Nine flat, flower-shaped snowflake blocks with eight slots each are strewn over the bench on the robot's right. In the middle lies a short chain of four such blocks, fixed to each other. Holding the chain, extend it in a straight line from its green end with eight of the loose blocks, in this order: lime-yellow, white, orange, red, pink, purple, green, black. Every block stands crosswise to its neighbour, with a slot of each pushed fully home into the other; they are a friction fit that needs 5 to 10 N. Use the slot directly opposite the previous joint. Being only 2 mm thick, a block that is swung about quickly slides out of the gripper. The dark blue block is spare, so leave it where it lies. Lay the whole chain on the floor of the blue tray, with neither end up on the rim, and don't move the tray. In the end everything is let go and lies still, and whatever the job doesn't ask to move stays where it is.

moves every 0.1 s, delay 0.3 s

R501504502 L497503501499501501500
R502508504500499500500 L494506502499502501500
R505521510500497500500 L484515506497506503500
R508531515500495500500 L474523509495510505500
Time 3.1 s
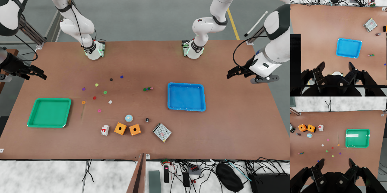C570 R355639329501600499400501499090e363590446 L624643334502600510400503494089e626590446

R511540520499493500500 L466529514494513507500
R513543526498492500500 L463531520493513507500
R513543531498492501500 L463530523492514507500
R513542533498492501500 L464530524492514507500
R512541534498492501500 L464529525492514508500
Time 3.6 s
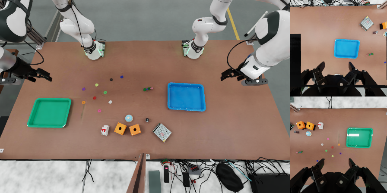C570 R357649331502600502400502495090e363590448 L618651334499600507400499503089e625589449

R510541533497492501500 L464530524492514508500
R507530526497494502500 L473522520493510506500
R506530526497493502460 L473522519493510506460
R507531526497493502460 L471522518493511506460
R508536527497492502460 L466525518492513507460
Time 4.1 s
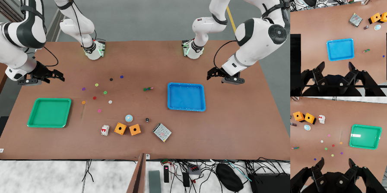C570 R362665339503600502401503487090e363589456 L605663339491600501402491520089e624588458

R505529523498493502467 L473520516493510506460
R506531524498493502483 L472521517493510506470
R506531524497493502489 L471521517493511507481
R507536525497492502500 L467524518492513508489
R505528522497493502500 L473519516493510506500
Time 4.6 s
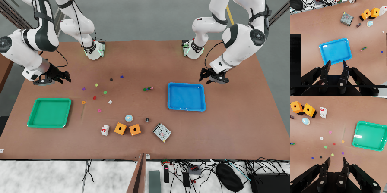C570 R365677345503600502402503481049e363588461 L596673343484599496406486532049e623588463

R506529524497493502500 L473520517493510506500
R506530524497493502500 L471521517493511506500
R507534526497492502500 L467523518492512507500
R505527522497494502500 L473518516493510506500
R506528522497493502500 L473519516493510506500
